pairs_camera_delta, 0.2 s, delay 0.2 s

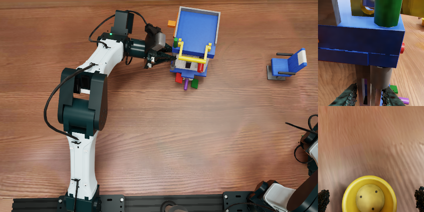R 527 172 847, 63 40 67, -24 92 -32, 81. L 45 -165 866, 97 12 21, -5 95 -32, 22. Camera 899, 0 -33 -95

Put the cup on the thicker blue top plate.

R: position x=+4 y=+3 z=+11 rotation rx=+0.6 ry=-1.7 rz=-0.5 grip=-5 | L: grip=-2
